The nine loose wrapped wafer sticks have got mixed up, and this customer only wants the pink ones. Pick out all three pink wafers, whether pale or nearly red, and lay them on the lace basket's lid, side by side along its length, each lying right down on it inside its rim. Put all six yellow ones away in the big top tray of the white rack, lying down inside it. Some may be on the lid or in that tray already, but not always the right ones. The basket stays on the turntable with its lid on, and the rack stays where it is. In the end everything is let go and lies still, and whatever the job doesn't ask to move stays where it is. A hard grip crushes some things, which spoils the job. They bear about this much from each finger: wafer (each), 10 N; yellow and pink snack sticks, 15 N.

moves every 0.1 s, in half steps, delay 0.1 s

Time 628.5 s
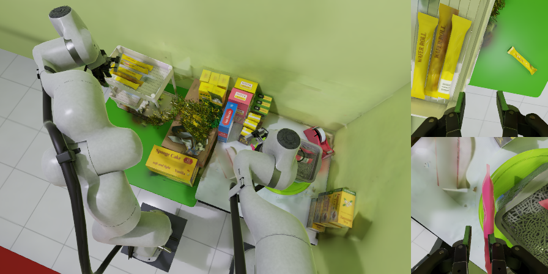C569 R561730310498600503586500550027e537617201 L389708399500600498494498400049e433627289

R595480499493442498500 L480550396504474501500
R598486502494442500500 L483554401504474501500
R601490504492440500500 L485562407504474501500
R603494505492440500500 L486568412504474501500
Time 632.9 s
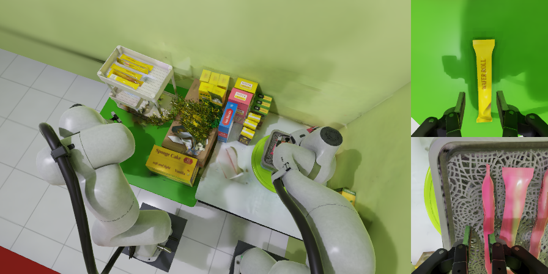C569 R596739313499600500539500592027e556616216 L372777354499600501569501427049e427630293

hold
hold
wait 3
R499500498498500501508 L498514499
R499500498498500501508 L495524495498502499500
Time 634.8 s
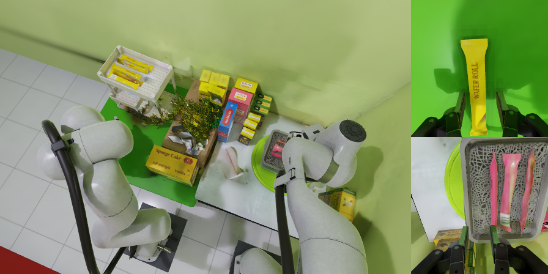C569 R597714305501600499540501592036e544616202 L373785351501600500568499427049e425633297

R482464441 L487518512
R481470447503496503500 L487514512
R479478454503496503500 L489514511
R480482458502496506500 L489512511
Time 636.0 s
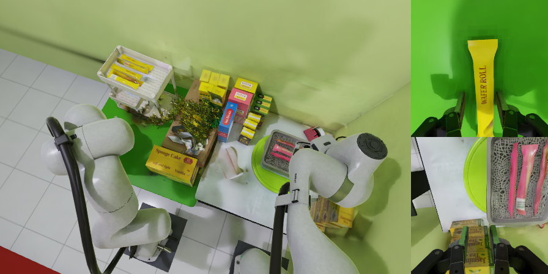C569 R596703292500600499540501591036e536619189 L371788353500600499568500427049e424636300

R489500482 L503496497
R490504486 L503496497
R489506489 L503496497
R489506489 L503496497
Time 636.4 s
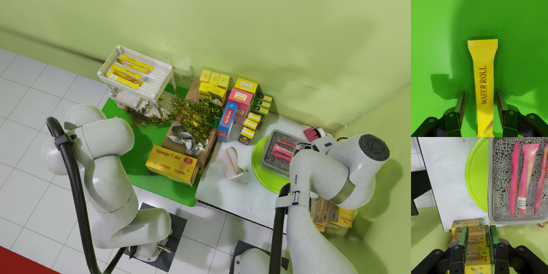C569 R596702291500600499541501591036e535620188 L371788353500600499568500427049e424636300

R489506489 L503496497
R489504491 L503496497
R490502494 L503496497
R493500498 L503496497
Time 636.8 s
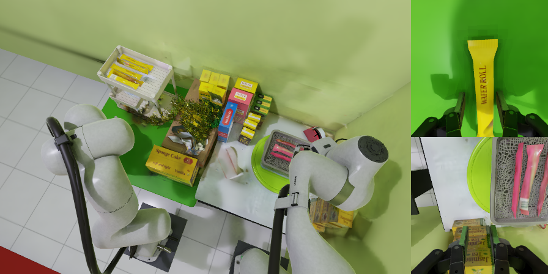C569 R595702290500600498539501592036e535620187 L371788353500600499568500427049e424636300

R496500499 L503496497
L501498498
hold
hold
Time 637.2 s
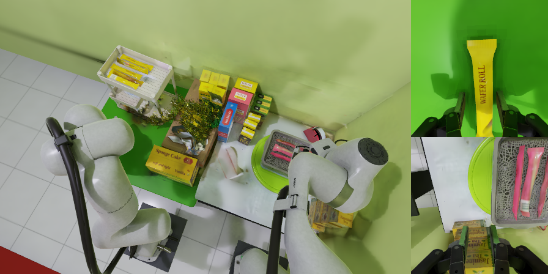C569 R594702289499600499539501592036e534620186 L371788352500600500568500427049e424636300

hold
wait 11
L500500500500502500476
L500500500500502500476
L500502500500502500479
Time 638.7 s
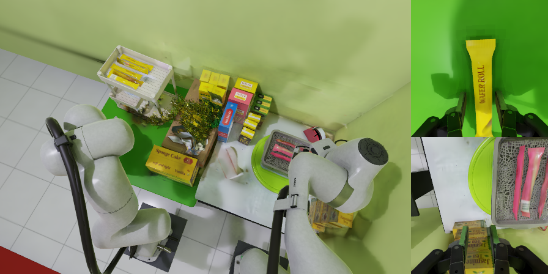C569 R594703289499600499539501592036e534620186 L371788352500600500568500426041e424636300

R502498501 L500502500500500500489
R503498503 L501498498
R501498504 L501498498
R501498504 L501486498
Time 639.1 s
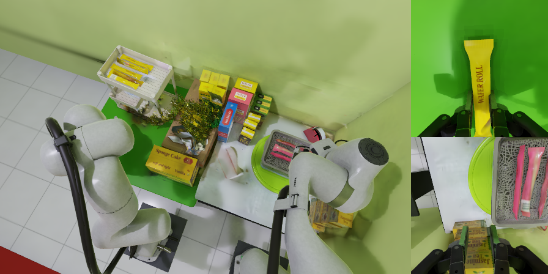C569 R595703289499600499539501592036e534620186 L371787352500600500568500426025e424635299

R501498504 L501476498
L501456498
L503438495
L506432492
L510432491
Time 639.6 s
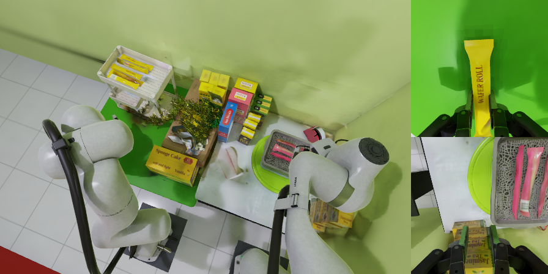C569 R595702289499600499539501592036e534620186 L370783353499600501567502426025e425633297

L513448488
L513462488
L511478487494498500500
L509488487494498500500
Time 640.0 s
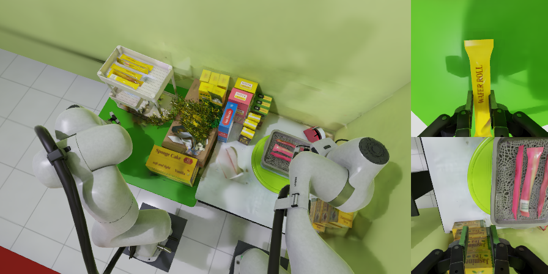C569 R595702289499600499539501592036e534620187 L370776354500600502567502426025e426629292

L509494489494498500500
L508496490494498500500
L508494492494498500500
L506494492494498500500
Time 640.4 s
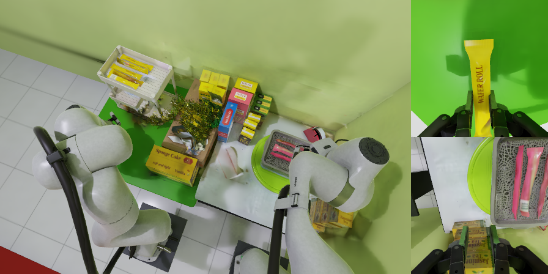C569 R595702289499600499539501592036e534620187 L371775353500600502567502426025e426629291

L505494495
L503494497
hold
hold
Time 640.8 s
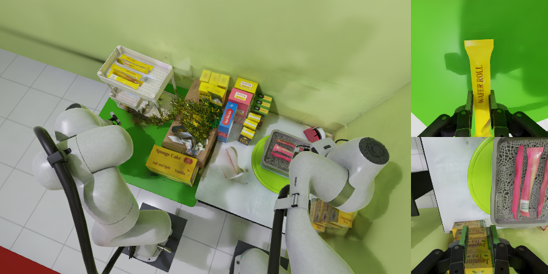C569 R595702289499600499539501592036e534620187 L372775352500600499567500426025e427628291

hold
hold
hold
L506476507
L511448511500498500500
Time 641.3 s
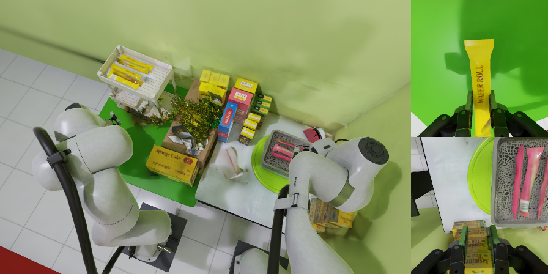C569 R595702290499600499539501592036e534620187 L372774352500600499567500426025e427628290

L525408524502492499500
L537376536502488499500
L546356546504486499500
L551346548504486499500
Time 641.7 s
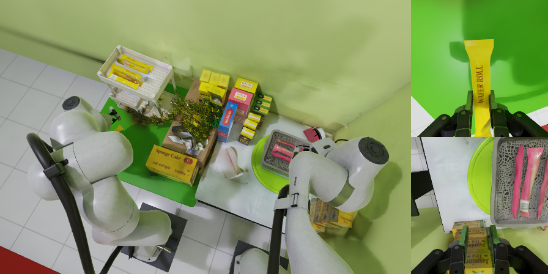C569 R595702290499600499539501592036e534620187 L375763355499600498570499428025e429624283

L551346548504484499500
L550348546502484499500
L548350547502484499500
L546352547502484499500
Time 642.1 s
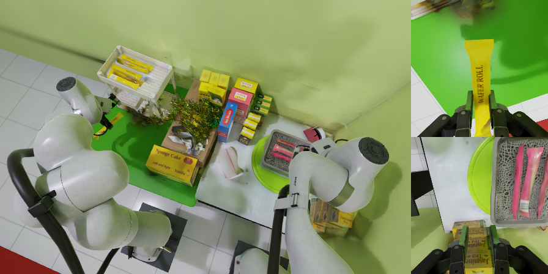C569 R595702289499600499539501592036e534620187 L383741361500600499575500434025e430619269

L547358551502486499500
L548364555500486500500
L551384559501488502500
L552402560501490502500
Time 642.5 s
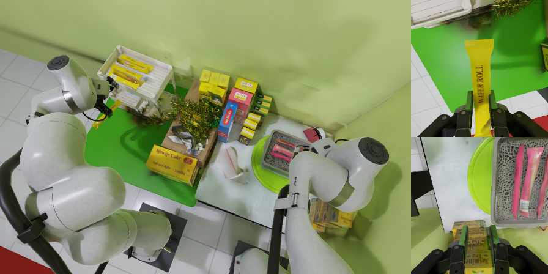C569 R595702290499600499539501592036e534620187 L390720367501600500580499440025e430617261

L555424564499492502500
L558438567499492502500
L561452572499492502500
L565464580499492502500
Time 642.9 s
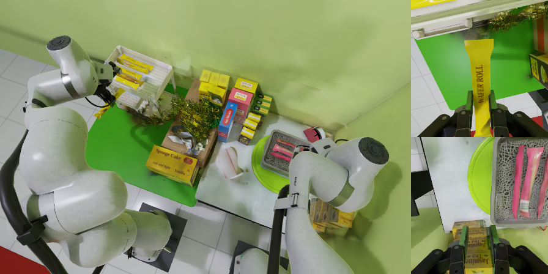C569 R595702290499600499539501592036e534620187 L398707373501600500583499444025e431616261

L569478585498492501500
L572488590498492501500
L578500595499492498500
L580508596499492498500
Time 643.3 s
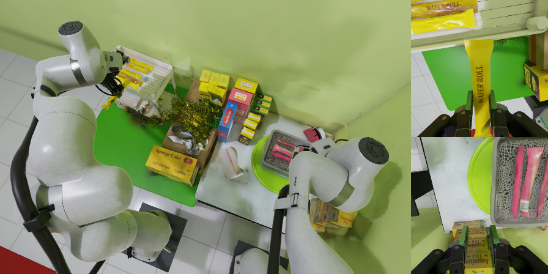C569 R595702290499600499539501592036e534620187 L406702381499600500586501448025e434617265

L582512596499492496500
L582514596499492496500
L584514595499492496500
L584514595499492496500
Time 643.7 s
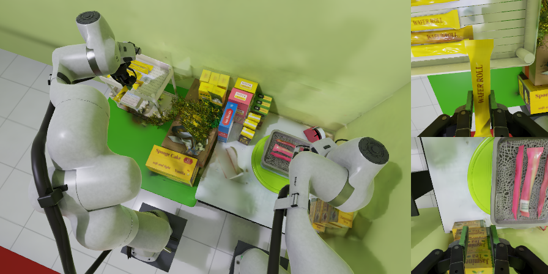C569 R595702290499600499539501592036e534620187 L417702390498600500588501452025e437619273

L581516592499492496500
L578516588499492496500
L570518582499496496500
L567518577
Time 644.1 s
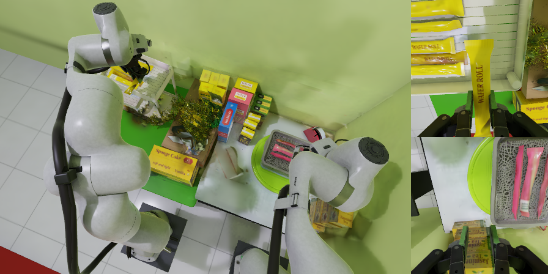C569 R595702290499600499539501592036e534620187 L426702399498600500590502456025e440622281

L561524570
L558530567
L548546553
L537558544500500494500
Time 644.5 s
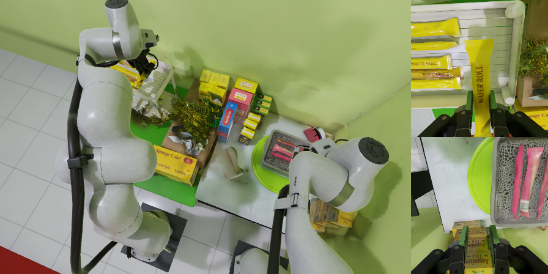C569 R595702290499600499539501592036e534620187 L433703406497600499590502457025e443625287

L528568536500500494500
L524570533502500493500
L522574533504502493500
L521574530504502493500
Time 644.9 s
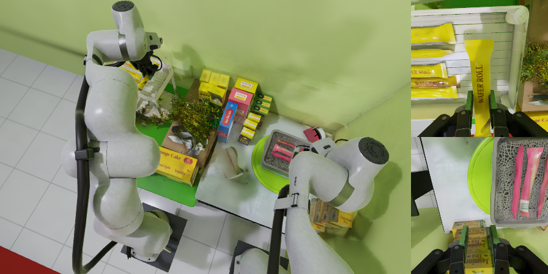C569 R595702290499600499539501592036e534620187 L434709407497600497590502457025e444627290

L521562525504502493500
L521558523506502492500
L521552523506502492500
L521548523506502492500
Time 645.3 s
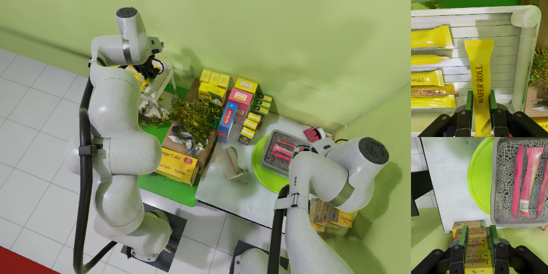C569 R595702290499600499539501592036e534620187 L434716408497600497591502458025e445629292

L520546521506502492500
L521546523506502492500
L521544523506502492500
L521544523504502493500
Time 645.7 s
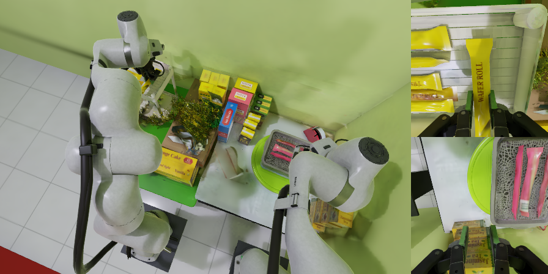C569 R595702290499600499539501592036e534620187 L434719408497600497591502458025e445629292

L521546523504502493500
L521544523506502492500
L521540523506502492500
L520538521506502492500
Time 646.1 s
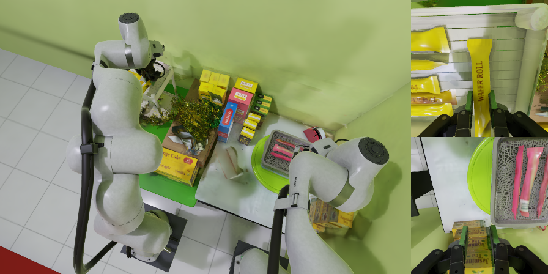C569 R595702290499600499539501592036e534620187 L434720408497600497591502458025e445629293

L520536519504502493500
L520536519504502493500
L520536519504502493500
L520536519504502493500
L517534516502502493500
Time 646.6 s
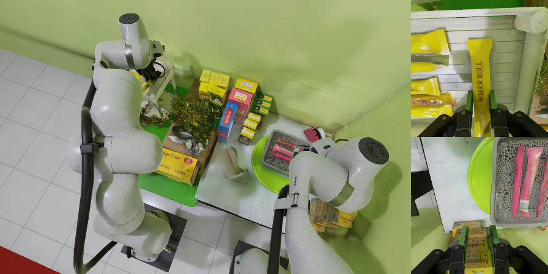C569 R595702290499600499539501592036e534620187 L435721409497600498591502458025e445629293

L511530511
L503514510
L498496507
L497492505
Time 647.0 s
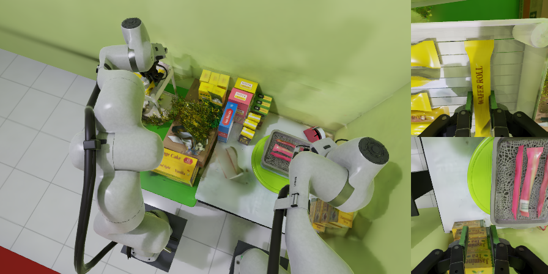C569 R595702290499600499539501592036e534620187 L437726410500600499591499458025e445631295

L497492503
L499492502
L499492502
L499492502
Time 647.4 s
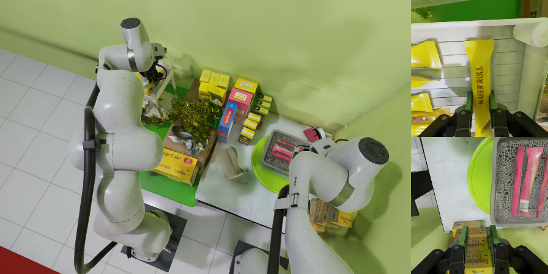C569 R595702290499600499539501592036e534620187 L437726410500600499590499457025e445631295

L499492502
L501494502
hold
hold
hold
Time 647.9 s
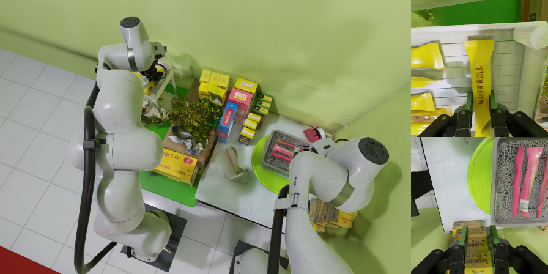C569 R595702290499600499539501592036e534620187 L437725411500600500590500457025e445631295

L499500496
L499500496500500500510
L499502496500500500510
L499476496500500500508
L499450496
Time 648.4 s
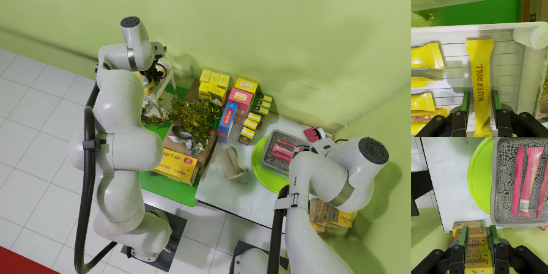C569 R595702289499600499539501592036e534620187 L437725411500600500590500457035e445631295

L495410491
L491376484
L480368466
L468372451
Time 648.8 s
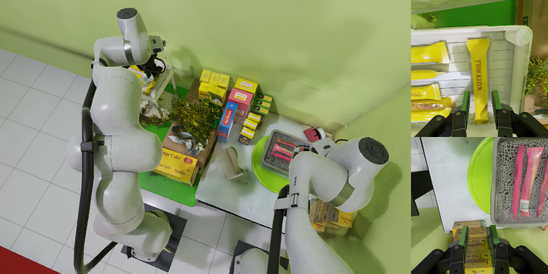C569 R595703289499600499539501592036e534620187 L437714411501600500590499457035e444629293

L460396436
L456418429
L457434427
L458444422
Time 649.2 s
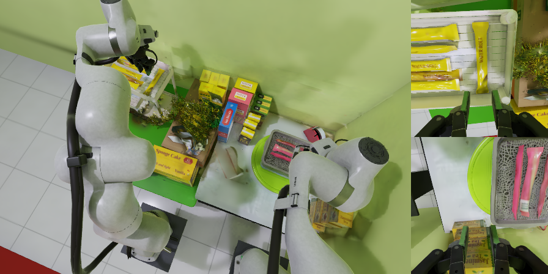C569 R595702289499600499539501592036e534620187 L433698406501600500590499457035e442625286

L461448419
L461448417
L465454425
L468462430
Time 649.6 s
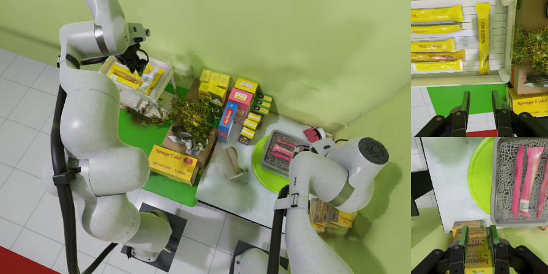C569 R595702289499600499539501592036e534620186 L427689398501600500591499458035e439621279

L479478448
L487492460
L492502471
L494508477
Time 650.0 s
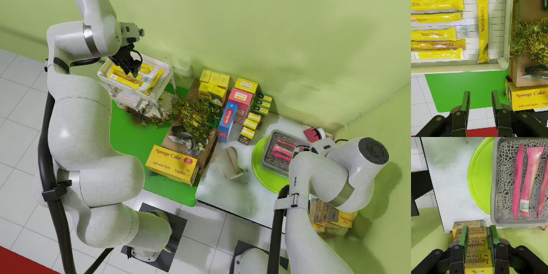C569 R595702289499600499539501592036e534620186 L425685393501600500591499458035e438619274

L495508481
L495504481
L496502485
L499498488
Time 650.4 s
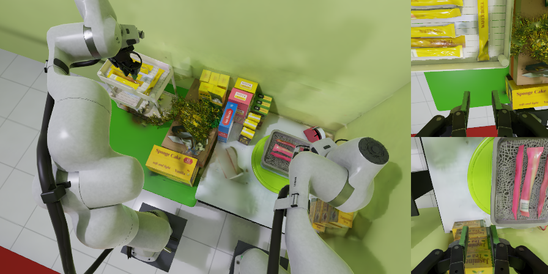C569 R595702289499600499539501592036e534620186 L424686391501600499590499457035e438619273

L500498494
hold
L501502504
L500502508
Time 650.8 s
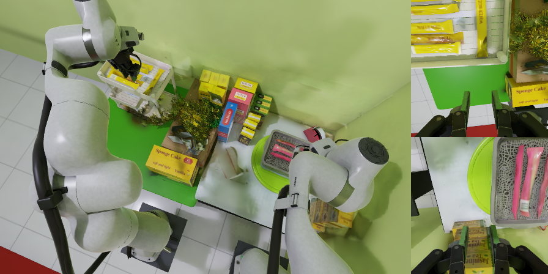C569 R595702289499600499539501592036e534620186 L424685389500600499590499457035e437618271

L498502509
L498502509
L498502507
L500502506
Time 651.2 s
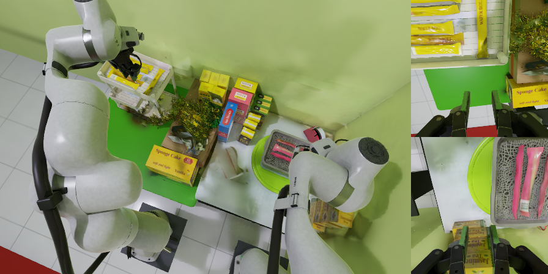C569 R595702289499600499539501592036e534620186 L424685390500600500590500457035e437618271

L499502504
L501502504
L501502504
L501502504
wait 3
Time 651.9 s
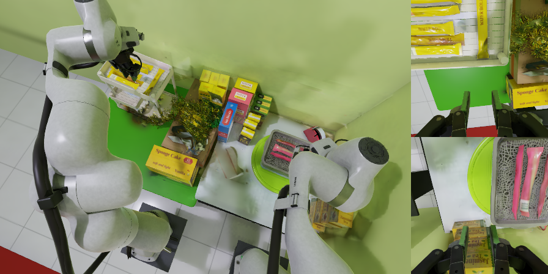C569 R595702289499600499539501592036e534620186 L424686390500600500590500457035e437618271

L501496502
L501496502
L501496502
L501496502
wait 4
